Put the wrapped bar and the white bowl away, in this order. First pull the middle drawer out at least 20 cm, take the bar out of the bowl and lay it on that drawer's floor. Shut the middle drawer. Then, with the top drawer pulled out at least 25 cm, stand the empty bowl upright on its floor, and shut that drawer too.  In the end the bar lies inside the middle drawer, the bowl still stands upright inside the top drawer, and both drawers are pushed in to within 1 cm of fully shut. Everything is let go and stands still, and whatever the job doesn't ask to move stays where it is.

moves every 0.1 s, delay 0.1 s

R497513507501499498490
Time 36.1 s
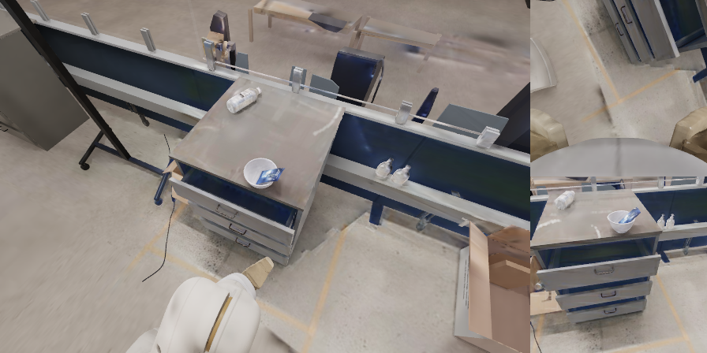C556 R484660280500595532422520441175e424622190

R495525514503498496490
R494526512502498496494
R494525511502499495488
R493528514503499495488
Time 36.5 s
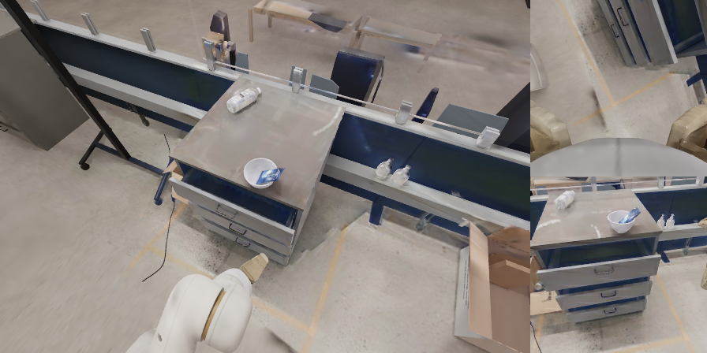C556 R482669286504594535425526439163e422621189

R493528512502498496494
R494528512502498495488
R493529515503498495488
R493528513502499496493
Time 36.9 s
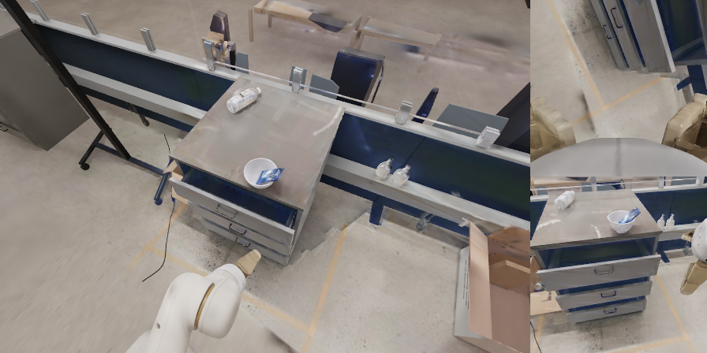C556 R480681293509591539429534439146e420621188

R494528513502499496488
R493529515503498495489
R493529514502498495494
R493529513502498495488
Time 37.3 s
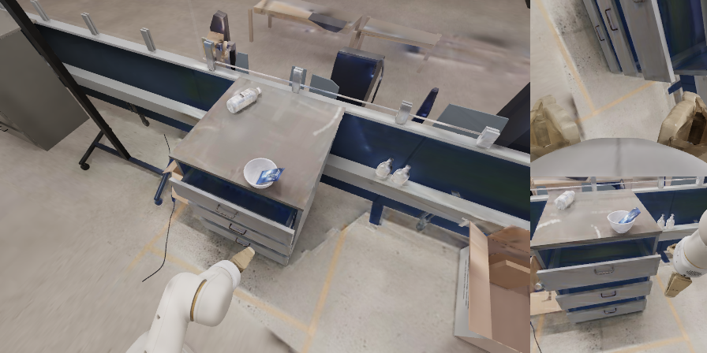C556 R477693300514589544432541439132e420621189

R492530516503498495488
R492529516502498496494
R492530516502497496488
R492532517502497496489
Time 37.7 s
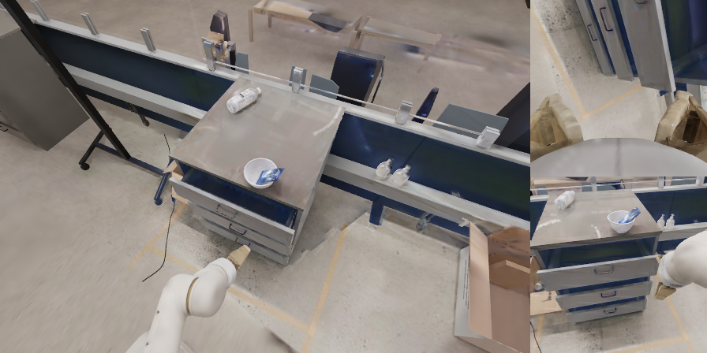C556 R475704306520585548437549439118e421621191

R492531515502498496494
R491531516502498496488
R491532517502497496488
R490531517502497496494
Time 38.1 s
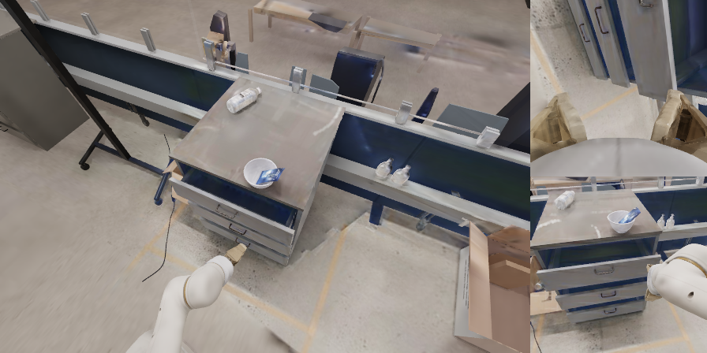C556 R473716313525582552442555440102e426622196

R490532517502497496488
R490533518502497496488
R490533516502497496494
R490533516502496496488
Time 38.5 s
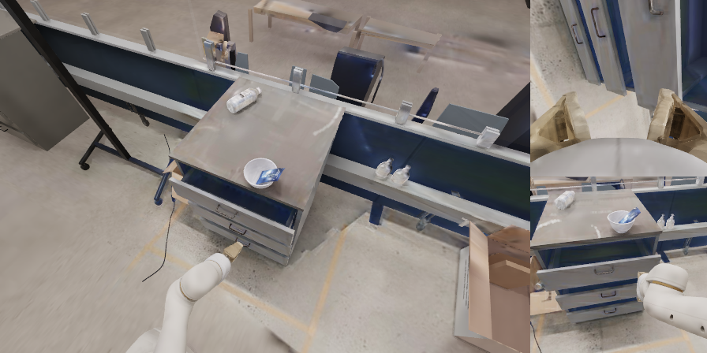C556 R470728320529577556448562441088e432624204

R491534517502497496489
R491533516501498496494
R490534516501497496488
R491535516502497496488
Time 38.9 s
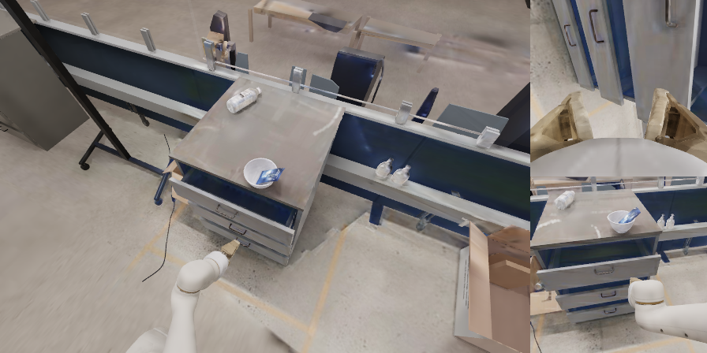C556 R467739327533573560455568442074e440629215

R491535515501497497493
R491535515501498497488
R491535517502498497489
R490536516502497497494
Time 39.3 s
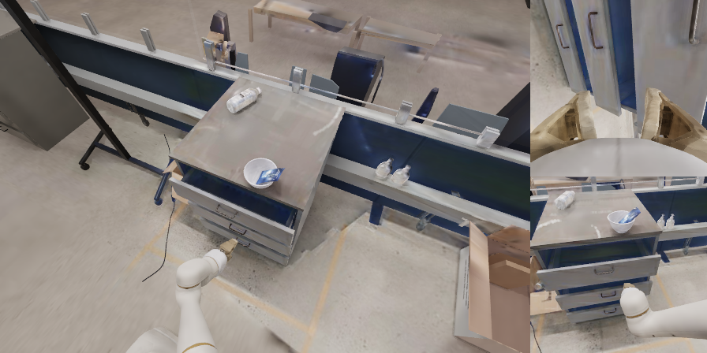C556 R465751334536568564462573444058e450637227

R491536516502497497489
R491536517501498497490
R491534517501498498495
R490533519502497499500
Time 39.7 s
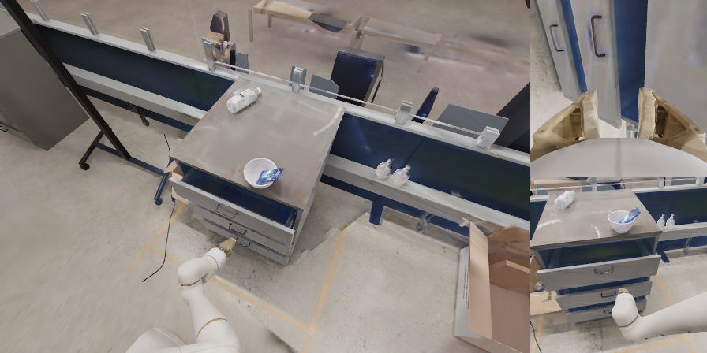C556 R462763341538563568468578446045e459648240

R492535519
R493534518500499500500
R492533519501498500500
R493533520502498500500
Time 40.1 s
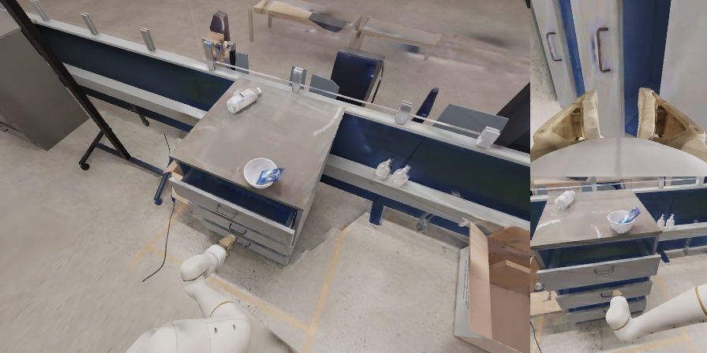C556 R460775350537560571471580447045e465660252

R494533518501498500500
R494531516500498500500
R496527515501499500500
R496523513
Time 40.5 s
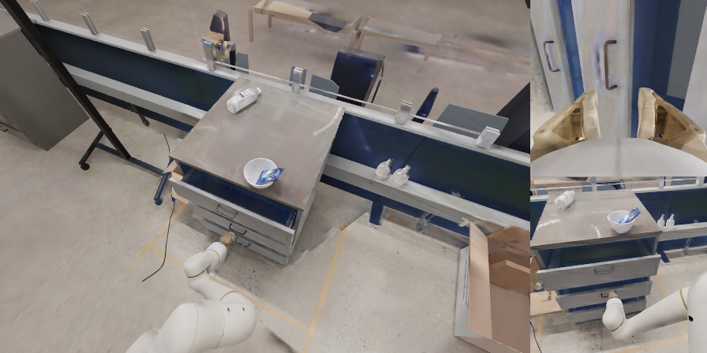C556 R458786358535558573473582448045e468671262

R497519510500499500500
R497515508
R498510505
R499508504500500499500
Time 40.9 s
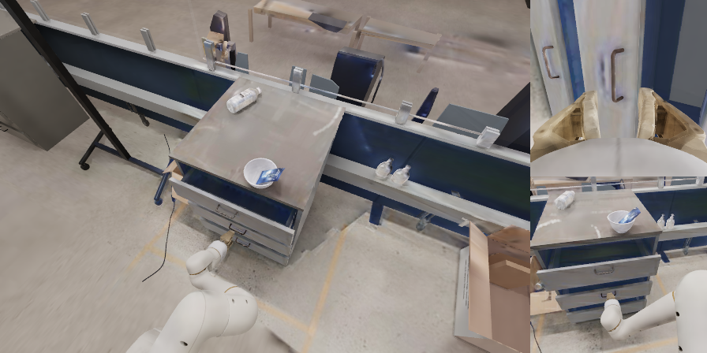C556 R457792362535557574474582449045e469678268

R500506504
R499507504501499500500
R499506504
R500506502
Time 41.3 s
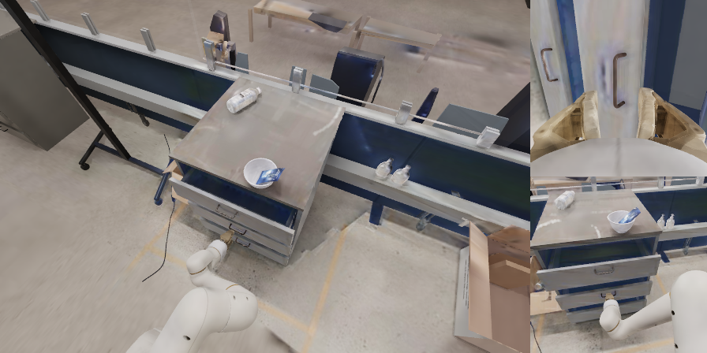C556 R456794363535556575475583450045e469681270

R500505503
R500505503
R500505503
R500503501
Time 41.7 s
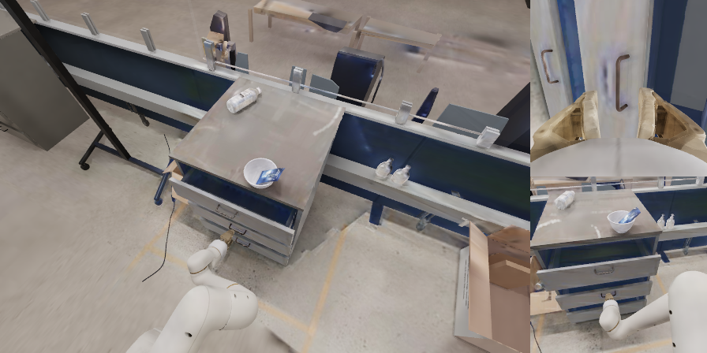C556 R456796364535556575475583450045e469682271

hold
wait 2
R504506507
R509511513
R510515515
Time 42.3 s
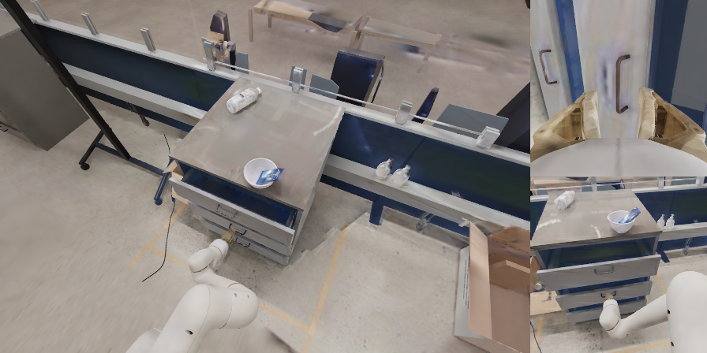C556 R458797367535556575475583450045e469684273

R509516515
R508515515
R508515514
R505509508500499500460
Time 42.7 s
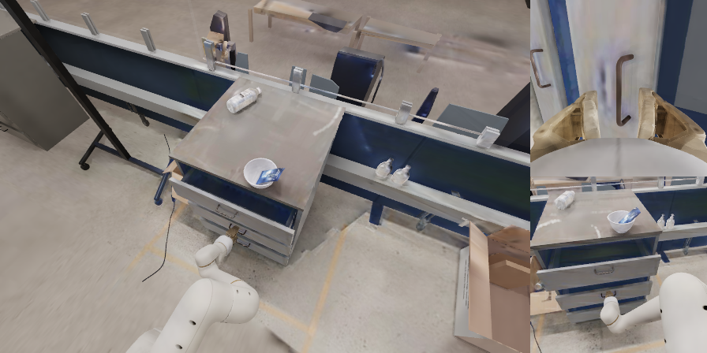C556 R462803373535556575475583450045e470689276

R501504502500499500460
R500501500500500499470
R501500500500500499490
R500502498
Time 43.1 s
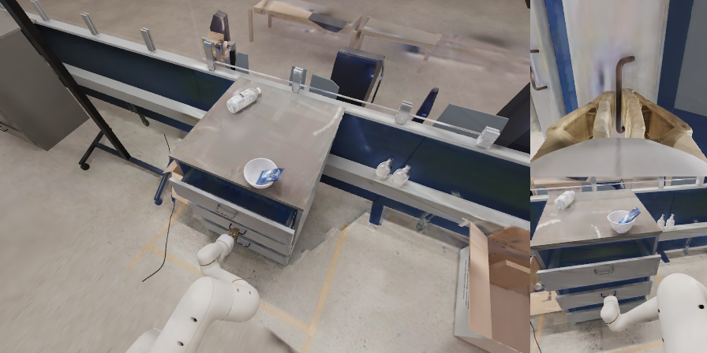C556 R462804375534555576475583450004e470690277

R500502498
R500502498
R494502485
R487502471
R486502468
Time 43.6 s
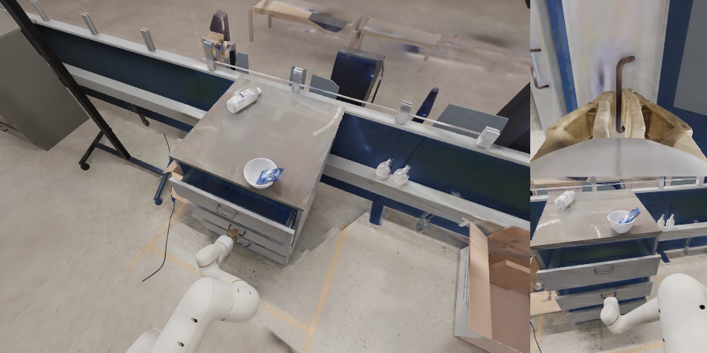C556 R461804371535555576476584451004e470691276

R486502468
R485502466
R484502465
R484502465
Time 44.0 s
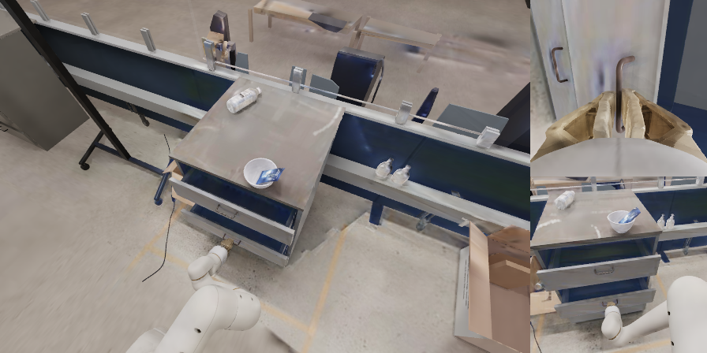C556 R455804359535555576476584451004e472691271

R484502465
R485502466
R485502466
R484502465
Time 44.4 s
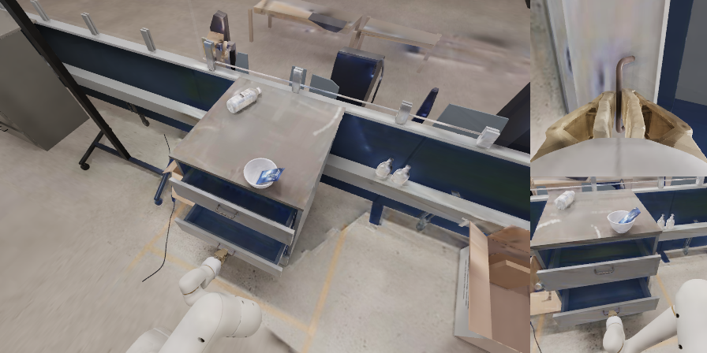C556 R449804346535555576476583450004e474692267

R484502465
R484502466
R484503467
R486503471
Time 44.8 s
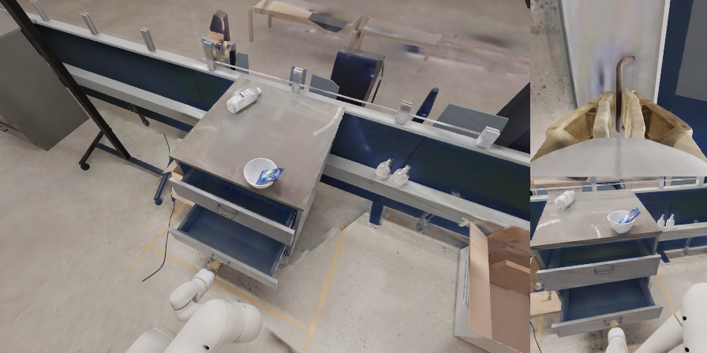C556 R443804332535555576476584450004e476695264

R490503479
R491503482
R492502483
R492503484e506510488
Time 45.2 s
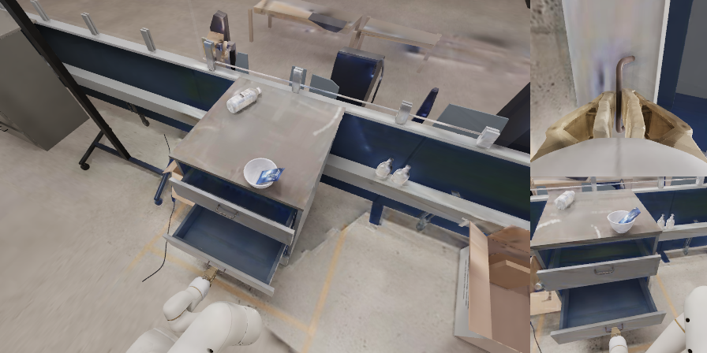C556 R439804324535555576476584451004e477698262

R494503487e506510487
R495503489
R495503491
R496503492
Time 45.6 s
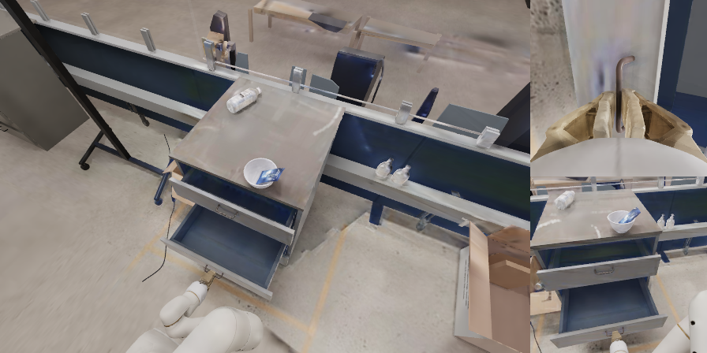C556 R437804320535555576476584451004e479701259

R496503492e505508488
R496503492e506509485
R496503492
R497503493
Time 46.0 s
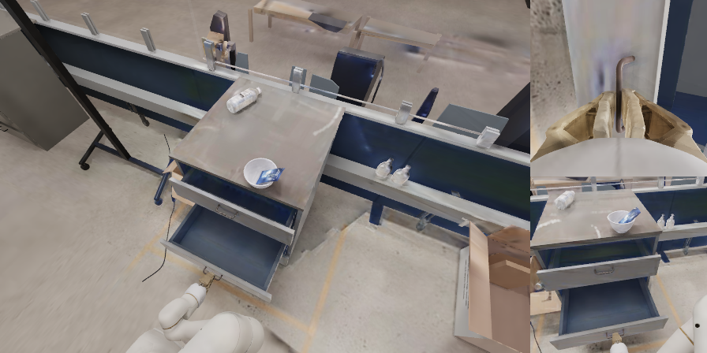C556 R436804318535555576476584451004e480704256

R497503495
R498502497e503504493
R498503497e502503493
R499503497
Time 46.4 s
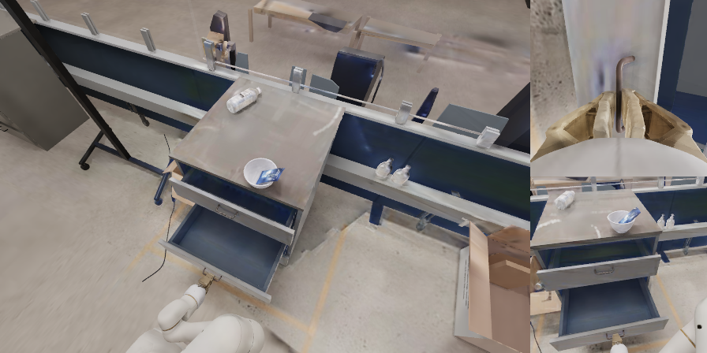C556 R436804317535555576476584451004e480705255

R498502498
R498502498
R499503498
R499503498
R498502497499500501533
R497501496499500501533
R496492492499500500524
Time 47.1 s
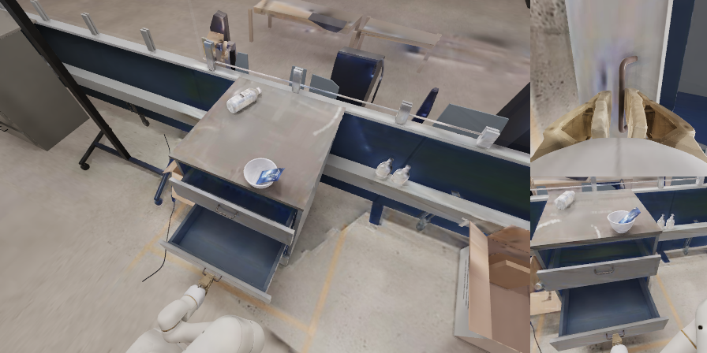C556 R435805316535556575476583450021e481705254

R494485488500500500506e504497478
R498465493e502478466
R504452496
R514441507502500497500
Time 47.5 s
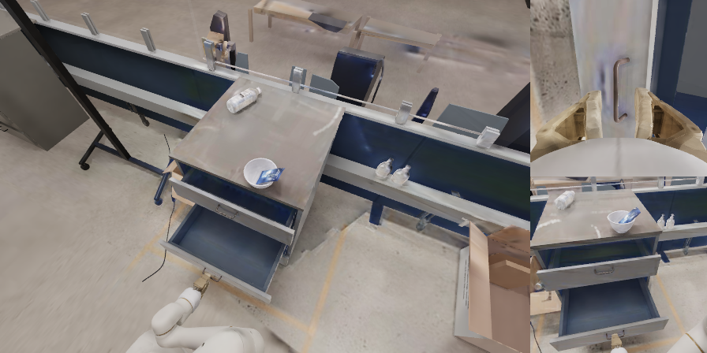C556 R432796313533558575475582448036e481700246

R521439513502499495500
R528440518504499490500
R534442521506498486500e480446469
R534447521505496487500
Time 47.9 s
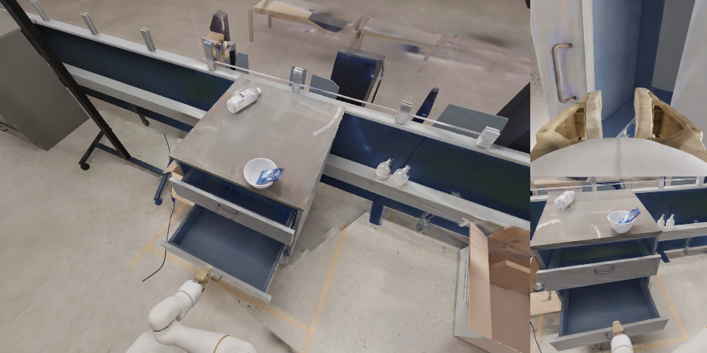C556 R439774318535552577483585450036e475676233

R537449520504497487500
R538448520505498486505
R536449521505497486505
R536450520504497487500
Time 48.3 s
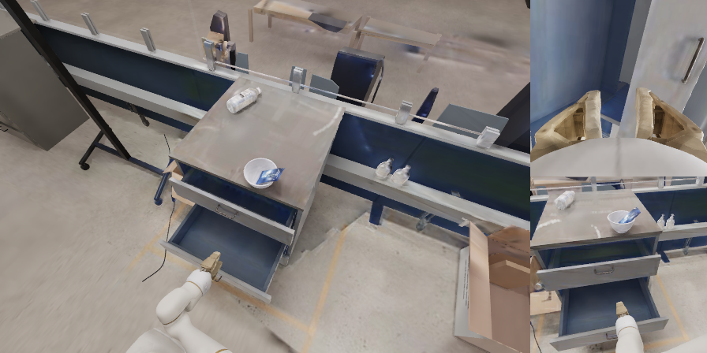C556 R452755327539541582502589455039e467659223

R535449521504497487500
R535449520505497486500
R534450520505497487500
R534452520504497487505
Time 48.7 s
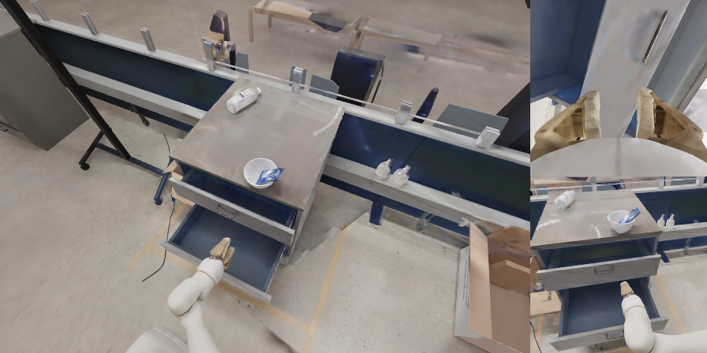C556 R465737336540529587521589461041e460649216

R534450520504497487505
R533451520504497488500
R533451521504497487500
R532452521504497487500
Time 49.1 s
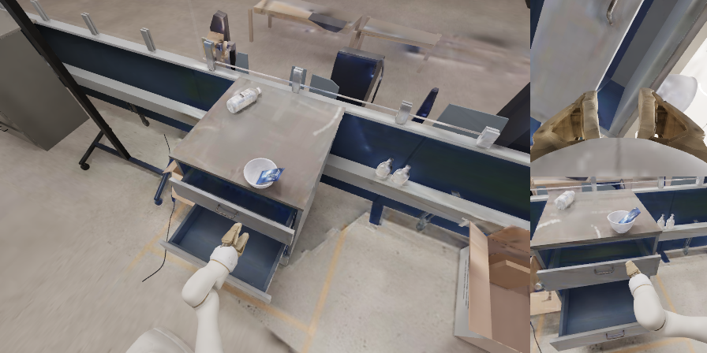C556 R479718344540517590539586467045e457644212

R531452521504496488500
R531452521504496488500
R532452521504497488500
R530453522503498492505
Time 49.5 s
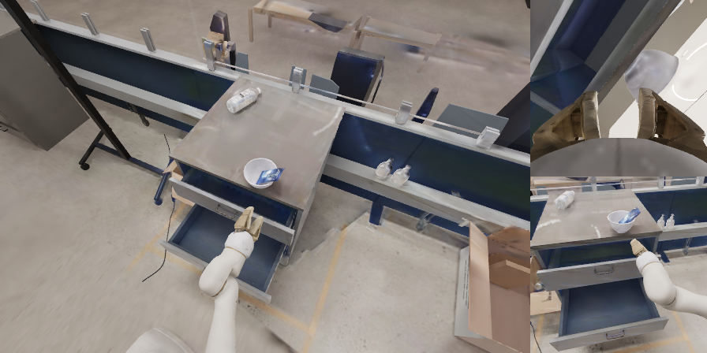C556 R492698352536505593555579474045e456643212

R529454522502499496505e503502503
R522461518e503503502
R519470513
R511485506
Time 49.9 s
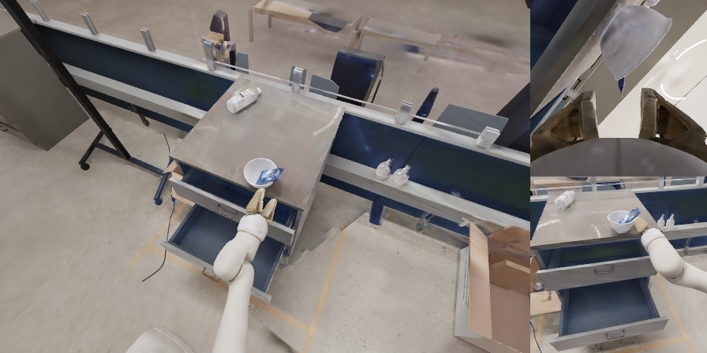C556 R503682360535501594560576476050e457643213

R501493503
R498497501
R499497501
R500498500
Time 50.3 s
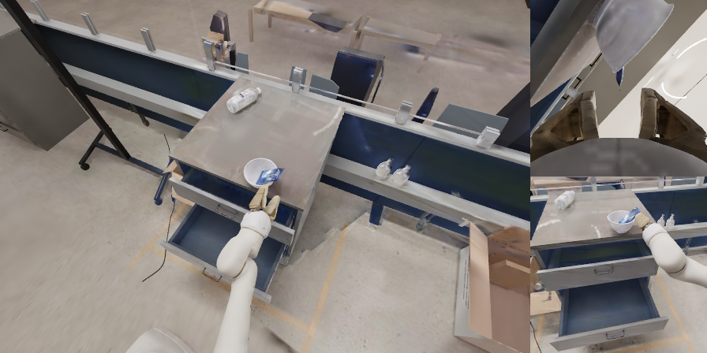C556 R504680362535501594560576477050e457643214

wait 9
R504500510
R507500519
R506502526
R506503527
